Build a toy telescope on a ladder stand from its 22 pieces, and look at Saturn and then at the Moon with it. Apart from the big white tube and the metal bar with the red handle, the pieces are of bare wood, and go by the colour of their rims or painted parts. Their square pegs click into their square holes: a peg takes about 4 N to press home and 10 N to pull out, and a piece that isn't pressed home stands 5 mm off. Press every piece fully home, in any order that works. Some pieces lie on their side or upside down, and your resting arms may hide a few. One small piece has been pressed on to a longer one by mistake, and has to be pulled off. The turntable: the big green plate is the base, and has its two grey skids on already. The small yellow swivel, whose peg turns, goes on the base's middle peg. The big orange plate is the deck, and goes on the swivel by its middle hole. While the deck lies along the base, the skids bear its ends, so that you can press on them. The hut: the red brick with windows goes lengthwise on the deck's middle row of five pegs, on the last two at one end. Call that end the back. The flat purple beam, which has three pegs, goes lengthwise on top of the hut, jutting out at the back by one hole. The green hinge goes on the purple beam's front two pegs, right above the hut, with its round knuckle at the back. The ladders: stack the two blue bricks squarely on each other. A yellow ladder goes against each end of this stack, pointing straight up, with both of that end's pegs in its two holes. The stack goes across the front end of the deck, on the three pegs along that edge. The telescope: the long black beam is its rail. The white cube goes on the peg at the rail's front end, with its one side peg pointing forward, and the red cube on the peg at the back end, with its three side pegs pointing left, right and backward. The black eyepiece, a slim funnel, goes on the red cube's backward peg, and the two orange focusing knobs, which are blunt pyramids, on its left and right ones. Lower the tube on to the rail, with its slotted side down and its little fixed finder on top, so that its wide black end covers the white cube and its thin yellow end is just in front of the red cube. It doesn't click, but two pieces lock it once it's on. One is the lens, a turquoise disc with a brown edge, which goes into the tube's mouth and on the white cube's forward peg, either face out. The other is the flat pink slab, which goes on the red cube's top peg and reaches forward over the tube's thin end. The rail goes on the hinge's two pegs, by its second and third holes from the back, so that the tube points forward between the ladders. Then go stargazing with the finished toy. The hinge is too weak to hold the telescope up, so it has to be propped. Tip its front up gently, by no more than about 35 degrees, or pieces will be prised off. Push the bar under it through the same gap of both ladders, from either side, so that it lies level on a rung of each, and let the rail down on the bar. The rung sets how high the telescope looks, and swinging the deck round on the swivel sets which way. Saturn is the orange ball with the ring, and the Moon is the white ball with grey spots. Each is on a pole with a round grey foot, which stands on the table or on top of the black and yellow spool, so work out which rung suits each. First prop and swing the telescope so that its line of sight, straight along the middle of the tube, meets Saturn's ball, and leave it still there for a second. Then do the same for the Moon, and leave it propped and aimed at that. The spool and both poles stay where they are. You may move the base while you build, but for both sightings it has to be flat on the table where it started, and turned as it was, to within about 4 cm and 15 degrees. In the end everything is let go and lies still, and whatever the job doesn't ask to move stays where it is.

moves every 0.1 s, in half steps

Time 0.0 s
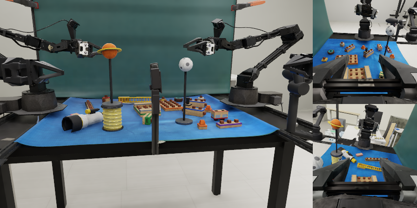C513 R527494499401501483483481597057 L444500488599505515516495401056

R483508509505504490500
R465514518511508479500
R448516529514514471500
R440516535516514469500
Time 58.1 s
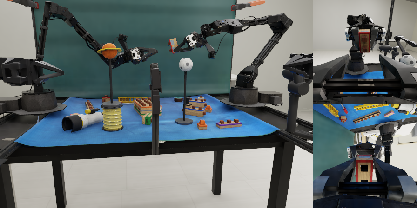C513 R515500509414550509485492401031 L496498511595471490487492401056

L529508490
L527510489
L525508489
L523508489
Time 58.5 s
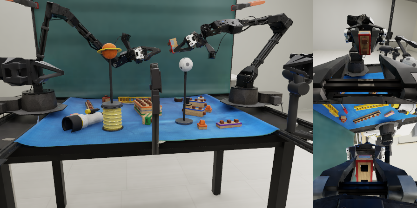C513 R515500509414550509485492401031 L500497511595471490487492401056

L523510489
L521510489
L515512489
L511514491
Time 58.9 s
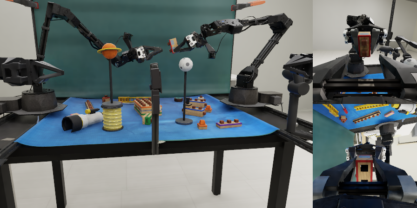C513 R515500509414550509485492401031 L502497511595471490487492401056

L509516490
L508514492
L506514492
L506514492
L506510492
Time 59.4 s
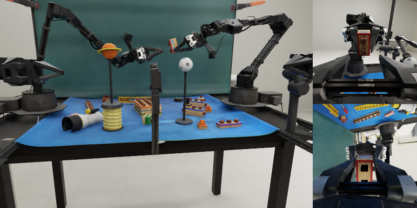C513 R515500509414550509485492401031 L502498510595472490487492401056

L504504496
L502502498
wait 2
L522492499498502498495
L540482500498502496495
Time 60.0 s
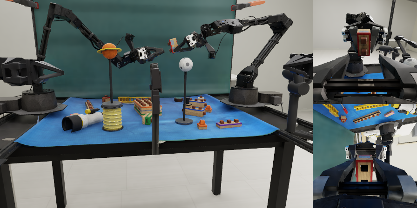C513 R515500509414550509485492401031 L505497510595471489486491401054

L544482496498504496500
L538486496
L532488498
L528492498
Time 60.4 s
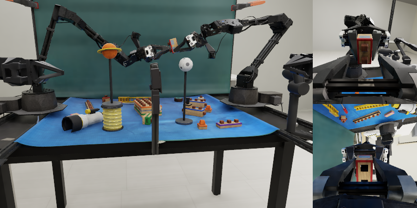C513 R515500509414550509485492401031 L512495510595470488485490402052

L518494497
L514496495
L514492499
L516492499
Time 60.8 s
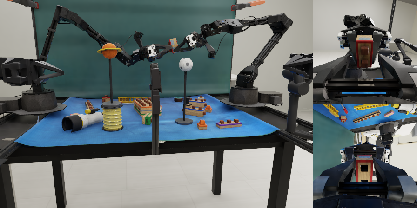C513 R515500509414550509485492401031 L515495509595470488485490402052

L516492497
L516492497
L510494499
L504494496
